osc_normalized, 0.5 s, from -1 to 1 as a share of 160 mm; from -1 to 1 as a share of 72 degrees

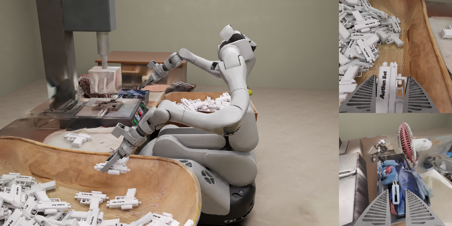R 582 -532 134, 74 -19 -65, -26 -97 -1, 35. L 541 416 29, 69 1 -73, 4 -100 3, 73. Camera 68 1716 777, 13 -93 -34, -99 -14 0

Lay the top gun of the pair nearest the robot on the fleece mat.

[0.000, 0.000, 0.000, 0.000, 0.000, 0.000, 0.40, 0.315, -0.581, 0.346, 0.013, -0.043, -0.150, 0.13]
